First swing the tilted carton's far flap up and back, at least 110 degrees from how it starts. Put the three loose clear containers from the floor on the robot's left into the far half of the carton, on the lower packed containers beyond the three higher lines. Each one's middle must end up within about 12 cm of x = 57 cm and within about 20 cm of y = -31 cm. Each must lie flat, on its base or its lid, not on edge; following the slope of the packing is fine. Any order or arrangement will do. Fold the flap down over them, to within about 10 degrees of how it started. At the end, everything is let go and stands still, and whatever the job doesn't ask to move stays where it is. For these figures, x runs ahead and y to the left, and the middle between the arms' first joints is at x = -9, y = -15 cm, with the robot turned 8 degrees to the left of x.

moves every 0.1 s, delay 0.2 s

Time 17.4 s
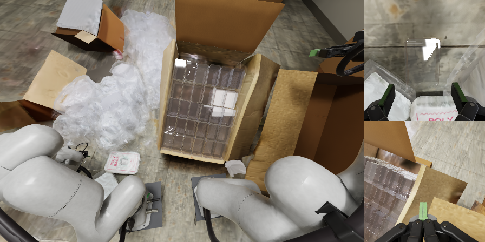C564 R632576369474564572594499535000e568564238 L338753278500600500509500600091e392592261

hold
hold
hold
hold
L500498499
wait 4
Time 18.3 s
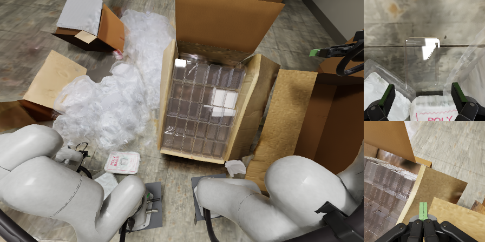C564 R632576369474564572594500534000e568564238 L338753278501600500509500600091e392592260

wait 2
L500510498
L499520497
L498529497500501500500
L496536498
L493539500
L492540502
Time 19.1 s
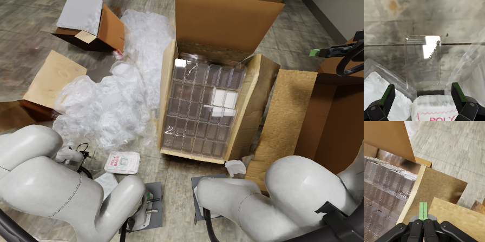C564 R632576369474564572594500534000e568564238 L339755277502600500510500600091e391593260

L492539504
L492538505501500503500
L492534505501500503500
L492531504501500503500
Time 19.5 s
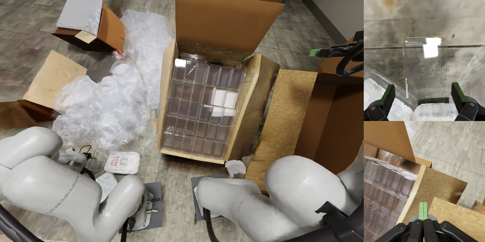C564 R632576369474564572594500534000e568564238 L339764276503600499511500599091e386600261

L493524504
L493517504
L493512504
L494509503
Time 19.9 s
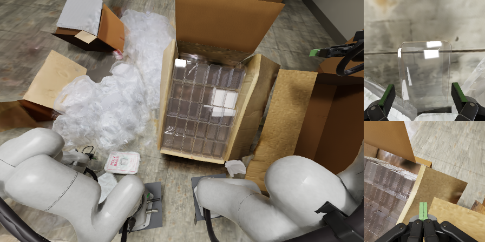C564 R632576369474564572594500534000e568564238 L339770276502600499511501599091e383605262

L494509503
L495509503
L496509502
L498507501
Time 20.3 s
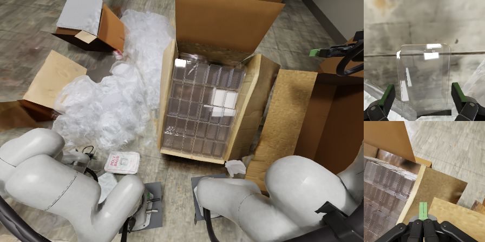C564 R632576369474564572594500534000e568564238 L338770277501600499511500599091e383606263

L499504501
hold
hold
L500498500
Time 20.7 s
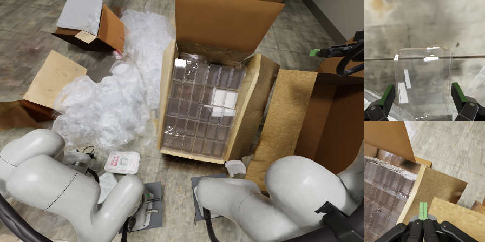C564 R632576369474564572594500534000e568564238 L337773277500600500511500599091e381608263

L500498500
L501498500
L501498500
L501498500
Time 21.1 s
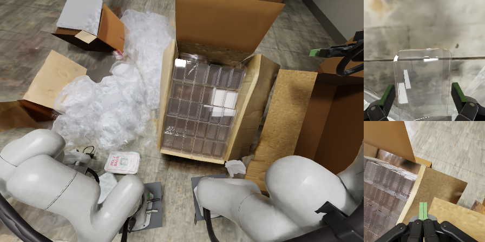C564 R632576369474564572594500534000e568564238 L337773277500600500511500599091e381608263

L501498500
L501498500
L501498500
L501498500500500500460
L501498500500500500460
L501498500500500500460
L501498500500500500460
